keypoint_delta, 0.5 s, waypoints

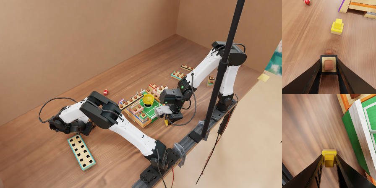R 151 894 692, -25 97 -8, -30 0 95, 31. L -267 898 671, 36 71 61, 86 -1 -50, 31. Camera 912, 0 70 71, 100 0 0

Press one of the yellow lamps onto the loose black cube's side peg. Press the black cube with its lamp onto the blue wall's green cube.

R531435521486491488499500466 L514432505482500515502497500
